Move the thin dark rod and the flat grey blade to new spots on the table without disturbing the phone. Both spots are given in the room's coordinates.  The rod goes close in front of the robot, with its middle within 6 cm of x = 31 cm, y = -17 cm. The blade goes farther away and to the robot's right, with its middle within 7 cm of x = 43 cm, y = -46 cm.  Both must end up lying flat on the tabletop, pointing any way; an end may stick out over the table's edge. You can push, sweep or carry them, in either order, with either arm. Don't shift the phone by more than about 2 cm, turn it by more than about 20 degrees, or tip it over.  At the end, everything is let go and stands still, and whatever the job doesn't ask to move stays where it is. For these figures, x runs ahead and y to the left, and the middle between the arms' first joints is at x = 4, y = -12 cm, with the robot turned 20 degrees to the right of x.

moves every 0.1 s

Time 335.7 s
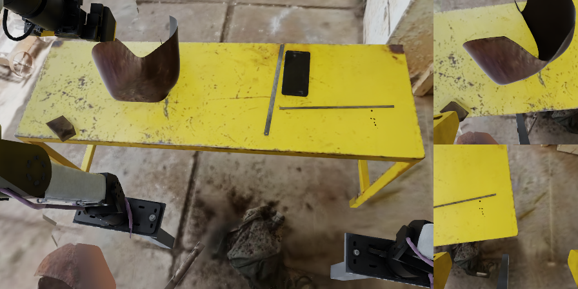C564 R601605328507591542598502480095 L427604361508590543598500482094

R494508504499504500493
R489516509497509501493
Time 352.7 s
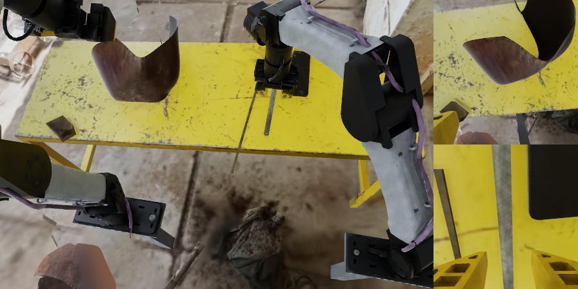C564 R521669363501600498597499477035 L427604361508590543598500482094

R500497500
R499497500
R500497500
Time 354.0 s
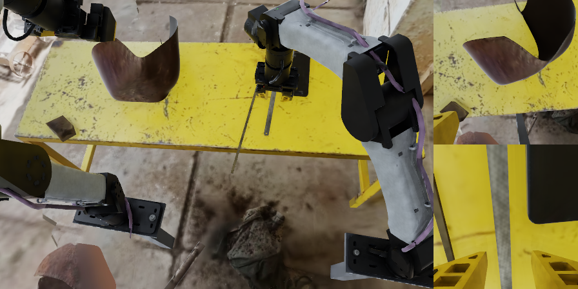C564 R521671362501600497597498477035 L427604361508590543598500482094

R498512503
R498513502
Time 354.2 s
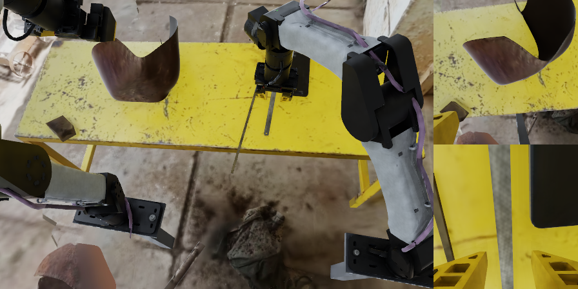C564 R521672363501600498597499477035 L427604361508590543598500482094

R498514501
R499515501
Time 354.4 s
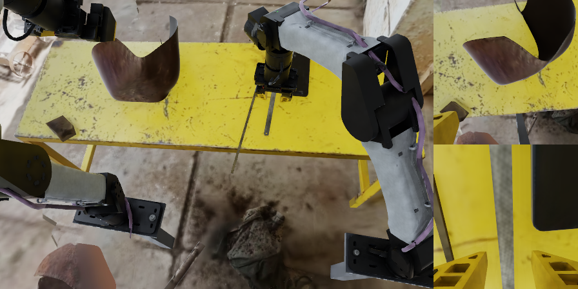C564 R521673363500600498597499477035 L427604361508590543598500482094

R499517500
R500515500
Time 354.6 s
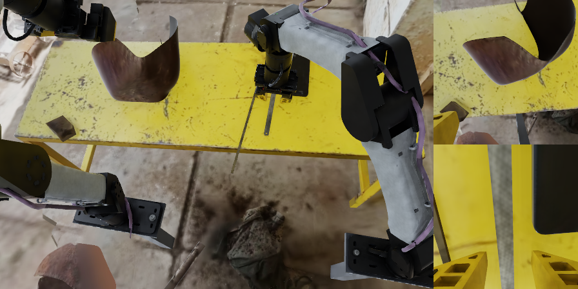C564 R521674363500600498597499477035 L427604361508590543598500482094

R499512501
R499511501
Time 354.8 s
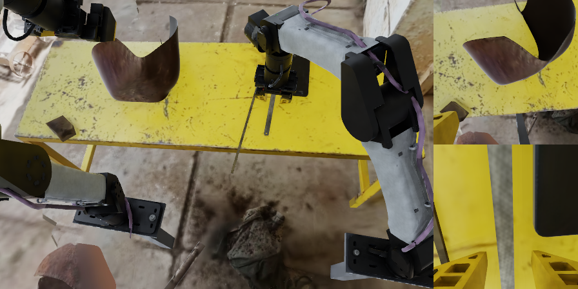C564 R521674363500600499597499477035 L427604361508590543598500482094

R499510500
R499510500
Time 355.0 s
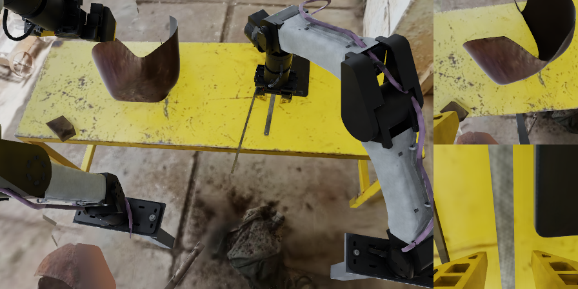C564 R521674363500600499597500477035 L427604361508590543598500482094

R500510500
R500510499
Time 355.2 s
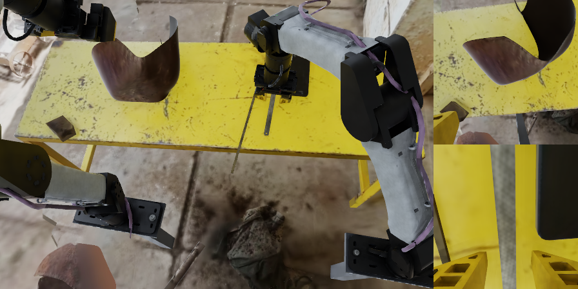C564 R521674363500600499597500477035 L427604361508590543598500482094

R501509499
R501508498
R501508497
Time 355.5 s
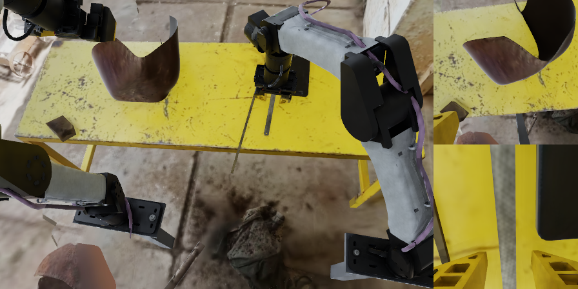C564 R521674363500600499597500477035 L427604361508590543598500482094

R501508497498499499464
R501508497498499499464
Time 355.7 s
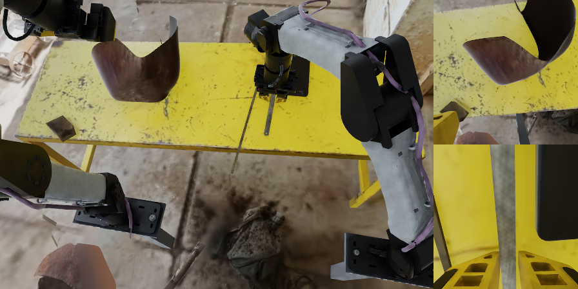C564 R521674364500600500597500477013 L427604361508590543598500482094

R501508498498499499485
R501508497498499499488
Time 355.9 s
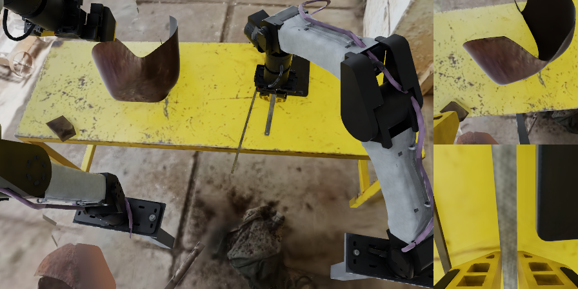C564 R521674364500600500597500477012 L427604361508590543598500482094

R501508497498499499488
R501508497498499499488
R502496498
R504485498
R510473500
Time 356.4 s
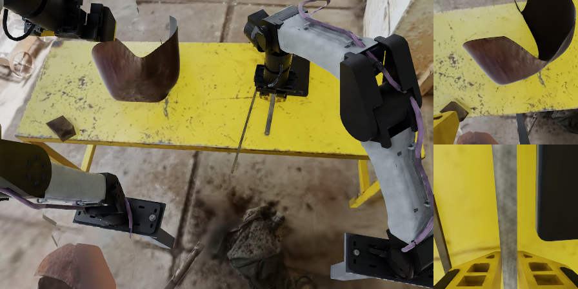C564 R521674363501600499597499477012 L427604361508590543598500482094

R517461501
R515464502
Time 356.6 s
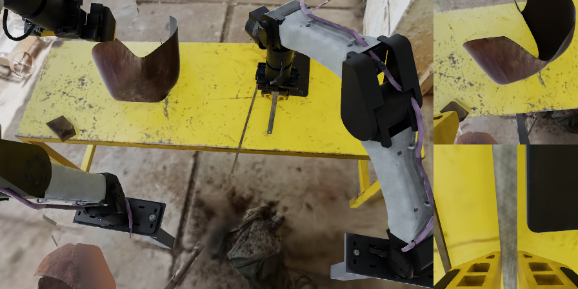C564 R523671363502600497597498478012 L427604361508590543598500482094

R511470502
R505476500
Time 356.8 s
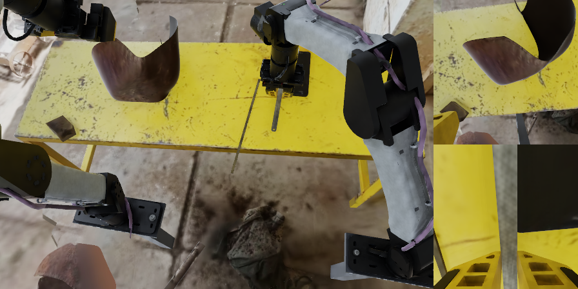C564 R525670363502600495597497477012 L427604361508590543598500482094

R501477500503499502490
R499477502504499502490
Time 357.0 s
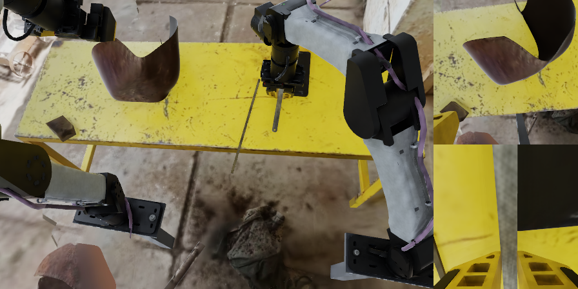C564 R525670363503600495597496478012 L427604361508590543598500482094

R499478502504499503490
R499479502504500502490
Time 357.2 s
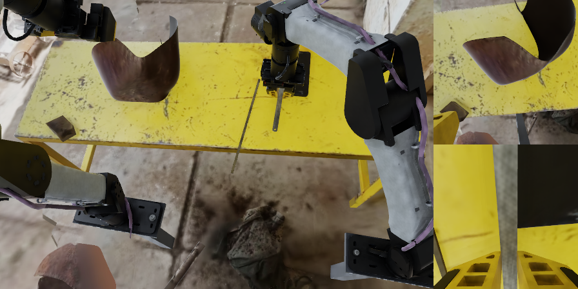C564 R525669363502600496597497478012 L427604361508590543598500482094

R499482502503500502490
R499489502
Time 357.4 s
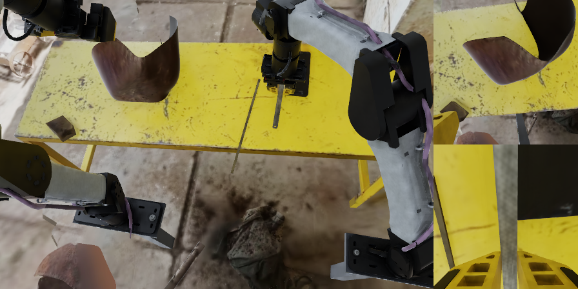C564 R525666363501600498598498478012 L427604361508590543598500482094

R499497502
hold
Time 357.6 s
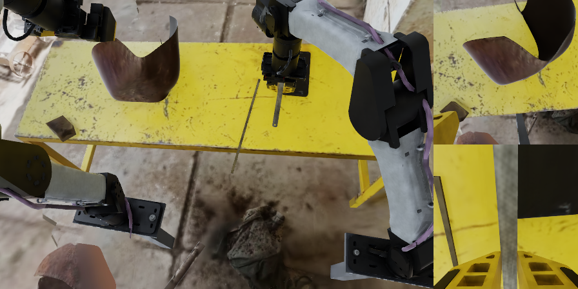C564 R525664364501600498598499478012 L427604361508590543598500482094

R500503500
R500503500
R500503501
R500502501
R500503501
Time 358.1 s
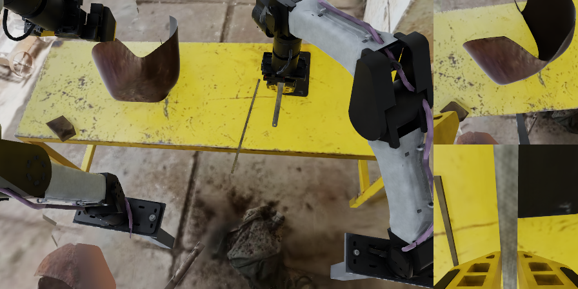C564 R525664364500600499598499478012 L427604361508590543598500482094

R500503500
R501503500
R501503500
R501503500
R500503500
R500503500
R500503500
R500503500
R500503500
R514500503500501500490
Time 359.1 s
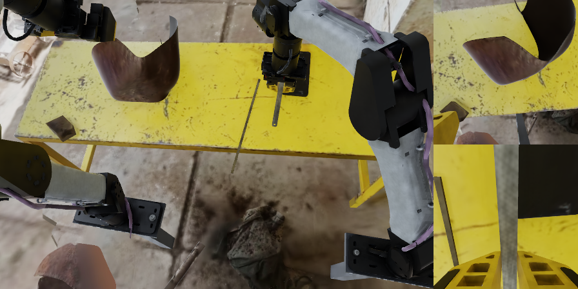C564 R525664364500600498598499478012 L427604361508590543598500482094

R529496505500503500490
R528496505
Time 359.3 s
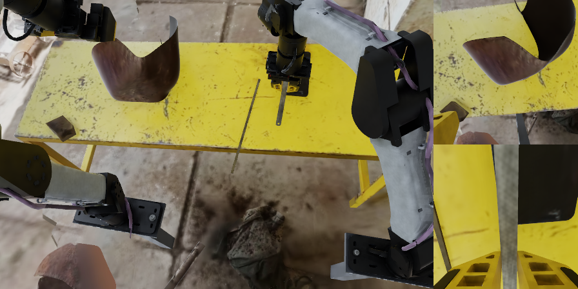C564 R530665365501600497597498476012 L427604361508590543598500482094

R533492505501503500490
R533487506503502501490
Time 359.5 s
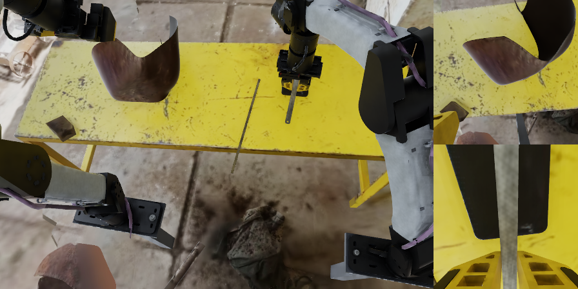C564 R535666366501600495596498473012 L427604361508590543598500482094

R536485506503502501490
R540484508504502501490
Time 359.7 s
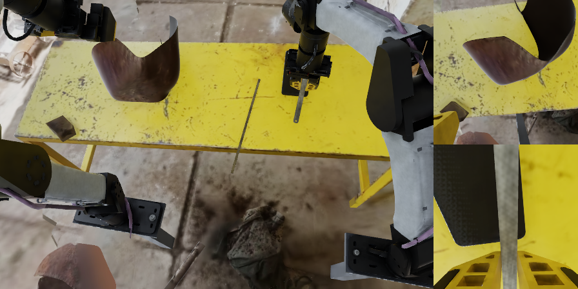C564 R542666367501600494596497471012 L427604361508590543598500482094

R542485509504503501490
R540487507504502501490
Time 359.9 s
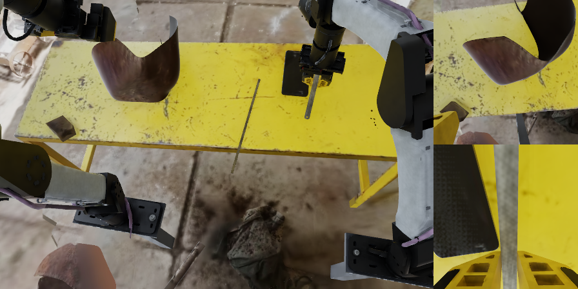C564 R549666368501600495595498468012 L427604361508590543598500482094

R538493507504502501490
R535498507504501501490
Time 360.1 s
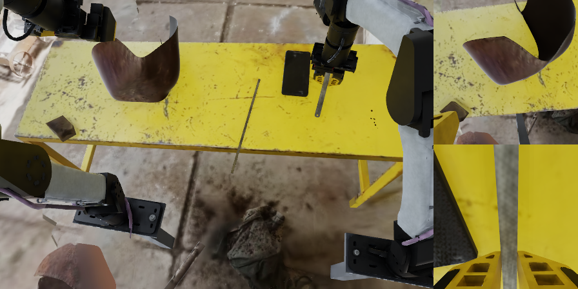C564 R556667369500600494594498466012 L427604361508590543598500482094

R532500507504501501490
R521497506505500501490
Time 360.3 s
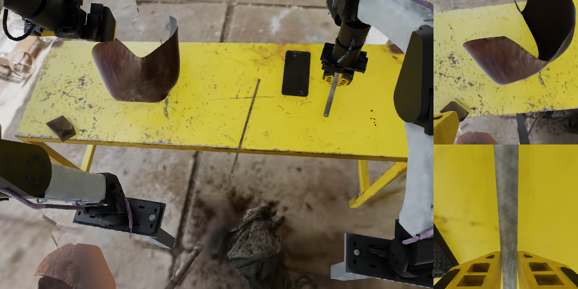C564 R562668370500600494593498464012 L427604361508590543598500482094

R512501505505499501490
R504505503504499500490
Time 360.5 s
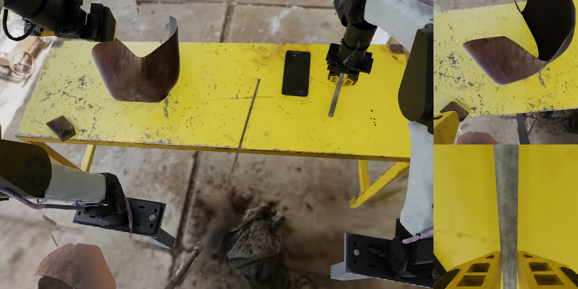C564 R564670370500600495593498464012 L427604361508590543598500482094

R502506503504499500490
R501505503504499500490
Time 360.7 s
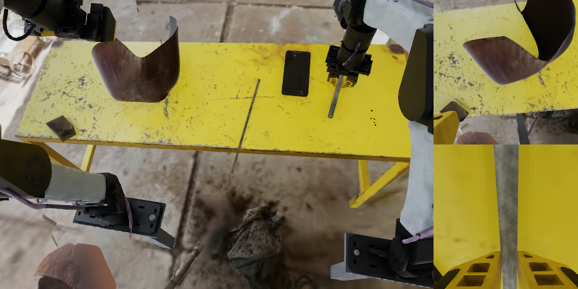C564 R564672371500600496593499464012 L427604361508590543598500482094

R501503502503499500490
R501503501
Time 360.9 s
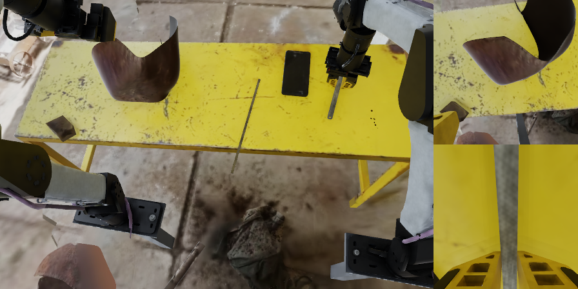C564 R564673371500600497593499464012 L427604361508590543598500482094

R501504501
R501506499
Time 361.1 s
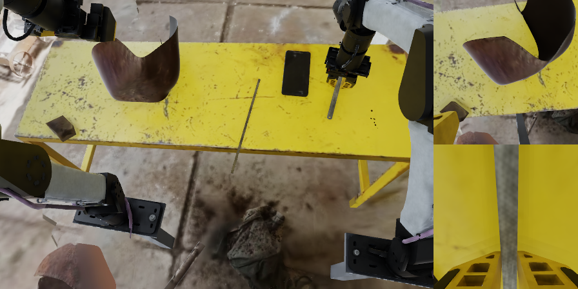C564 R564673371500600497593499465012 L427604361508590543598500482094

R501507499
R501509499
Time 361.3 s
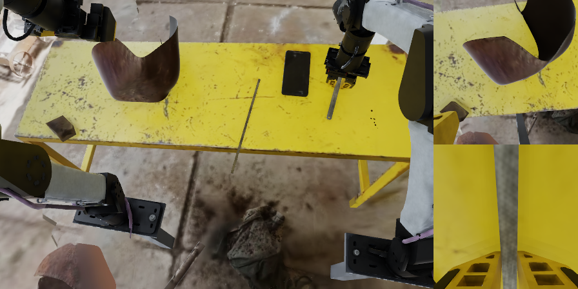C564 R564674372500600498593500465012 L427604361508590543598500482094

R502508498
R502506496
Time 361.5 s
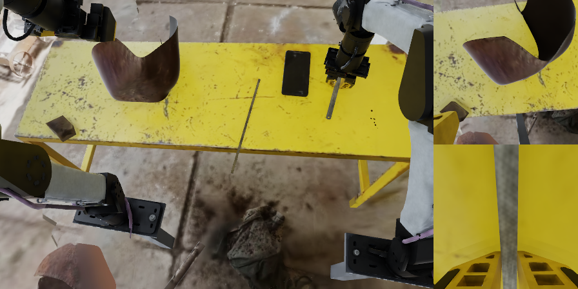C564 R564675372500600499593500465012 L427604361508590543598500482094

R502505495
R502505495
R501505495
R502505495
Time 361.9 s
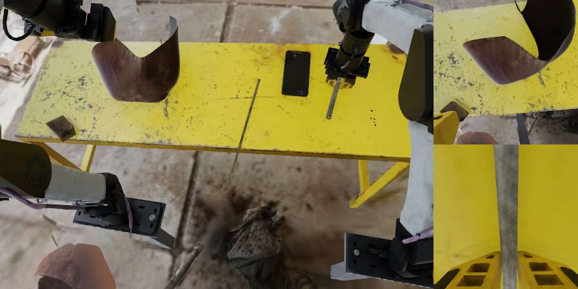C564 R564675372500600499594500465012 L427604361508590543598500482094

R501505494
R501505495
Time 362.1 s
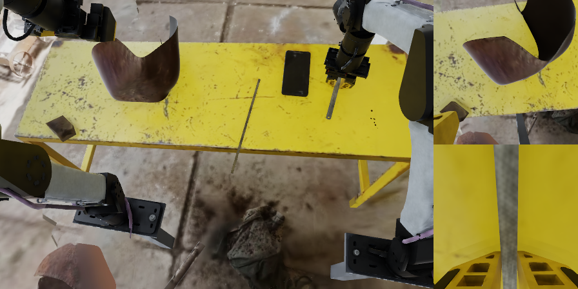C564 R564675372499600500594501465012 L427604361508590543598500482094

R501505495
R502505495
R501501495498500499514
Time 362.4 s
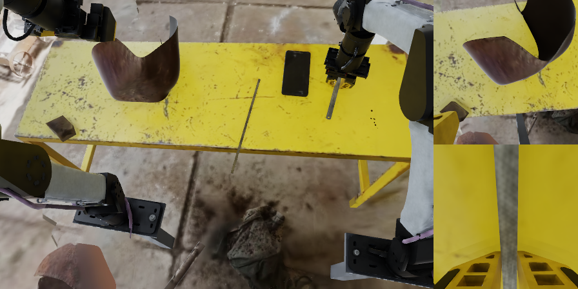C564 R564675372499600500594501465012 L427604361508590543598500482094

R501497495498500499506
R502481493498500499516
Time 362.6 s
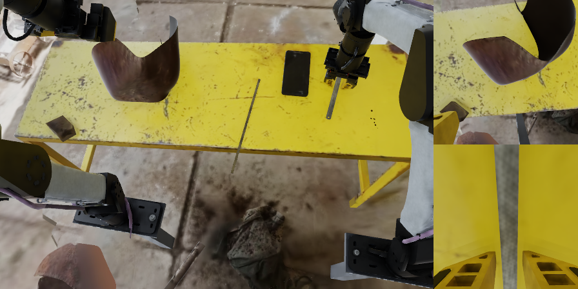C564 R564674372499600499594501465022 L427604361508590543598500482094

R502465492499500499508
R503445485500500499540
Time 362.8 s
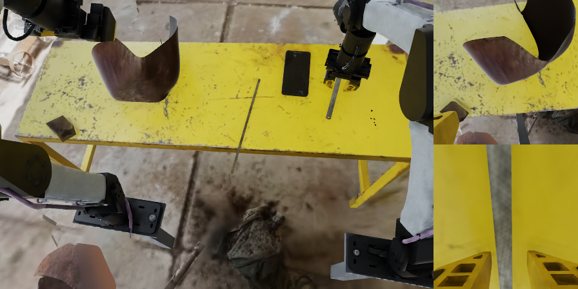C564 R564673370499600496594499465037 L427604361508590543598500482094

R504427480502500500540
R506421465503500500534
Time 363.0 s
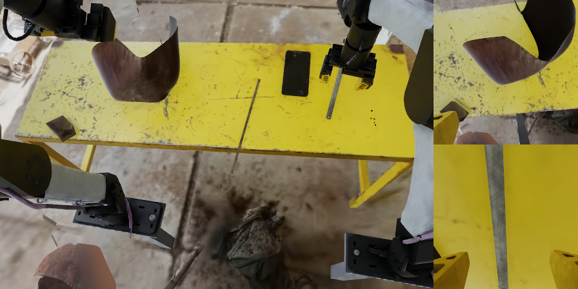C564 R565664367499600496594499465069 L427604361508590543598500482094

R507424455504500500514
R506447457502500499506
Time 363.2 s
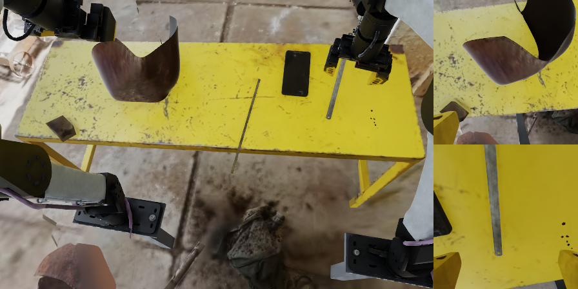C564 R566652361499600499594501465079 L427604361508590543598500482094

R504469465
R503486478
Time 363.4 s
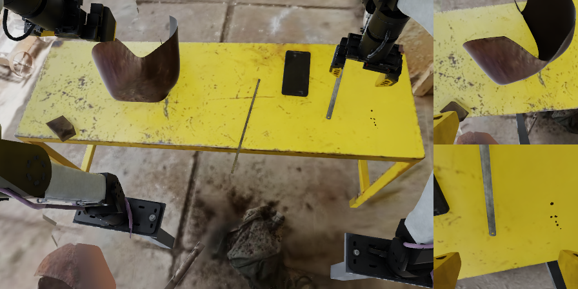C564 R566648357499600499594501465079 L427604361508590543598500482094

R502493484
R502489486
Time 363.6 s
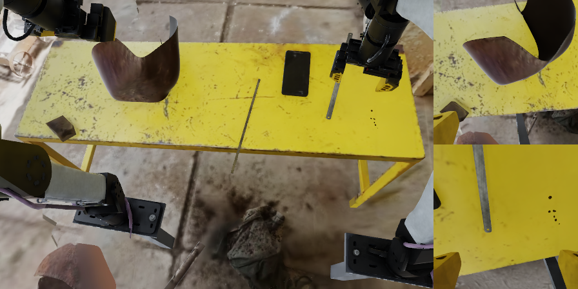C564 R566650354499600496594499465079 L427604361508590543598500482094

R502484488
R502481489503500500500
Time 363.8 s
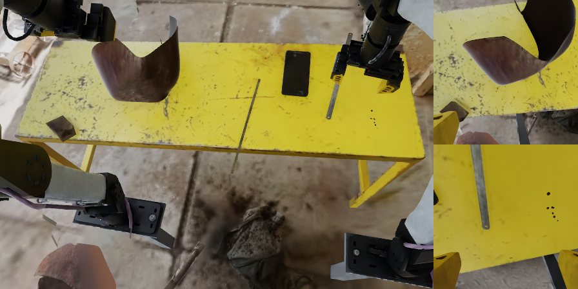C564 R567649353499600496594499465079 L427604361508590543598500482094

R502482488
R501486491
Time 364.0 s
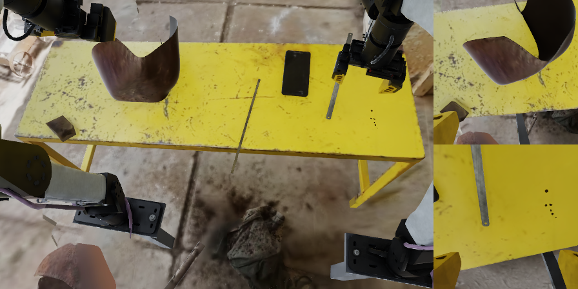C564 R567648352499600497594500465079 L427604361508590543598500482094

R501488492
R501489495
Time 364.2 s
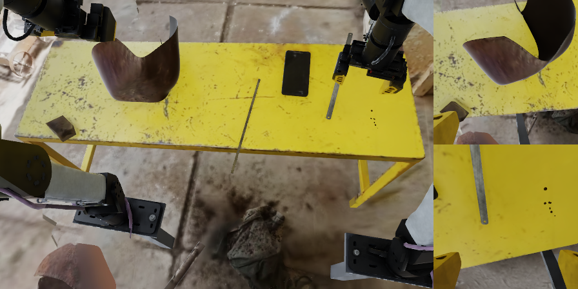C564 R567647352499600497594499465079 L427604361508590543598500482094

R501490495
R500489496
R500489496
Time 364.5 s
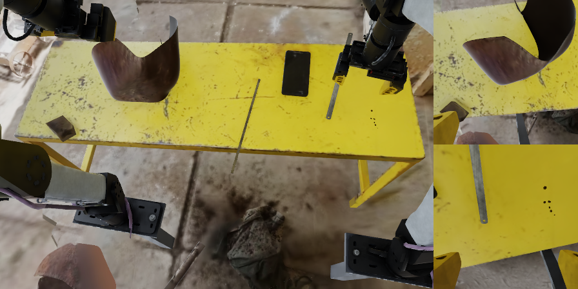C564 R567647351499600497594500465079 L427604361508590543598500482094

R500490497
R500493498
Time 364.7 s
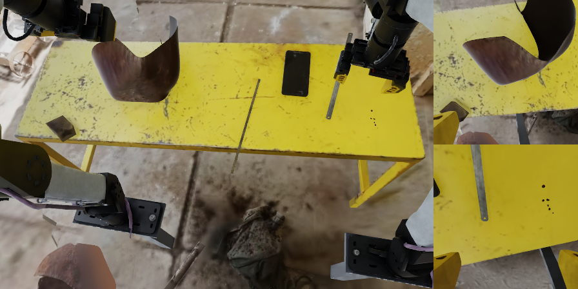C564 R567645351499600498594500465079 L427604361508590543598500482094

R500497499
hold
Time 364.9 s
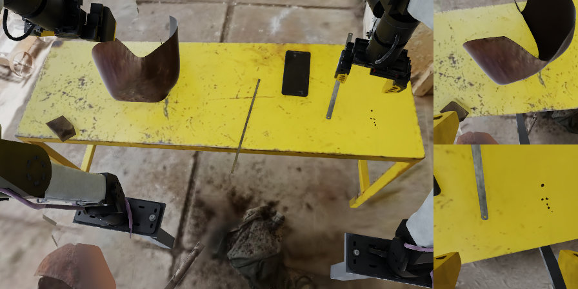C564 R567645350499600498594500465079 L427604361508590543598500482094

hold
hold
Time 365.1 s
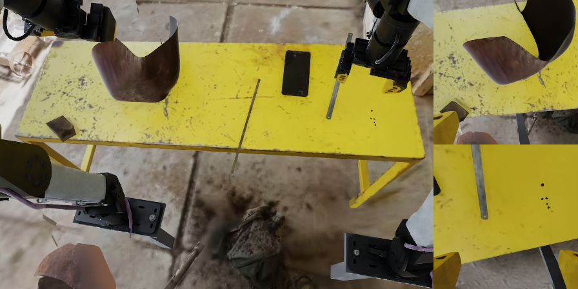C564 R567645350499600498594500465079 L427604361508590543598500482094

hold
hold
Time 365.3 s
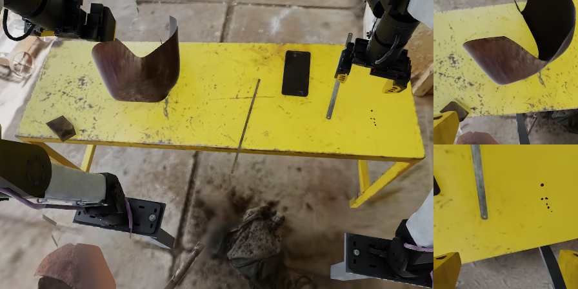C564 R567645350499600498594500465079 L427604361508590543598500482094

hold
hold
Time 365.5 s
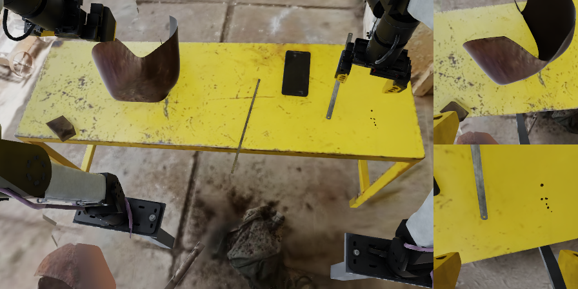C564 R567645350499600498594500465079 L427604361508590543598500482094

hold
hold
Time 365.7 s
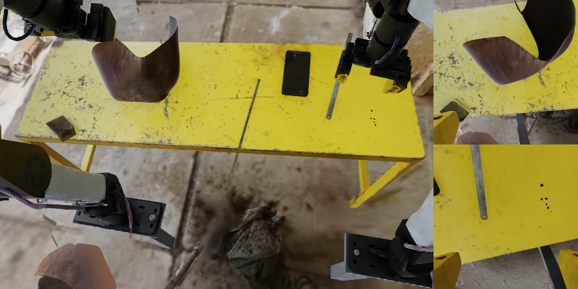C564 R567645350499600498594500465079 L427604361508590543598500482094

hold
hold
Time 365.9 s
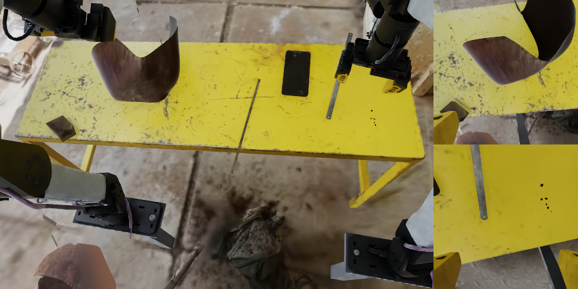C564 R567645350499600498594500465079 L427604361508590543598500482094

hold
hold
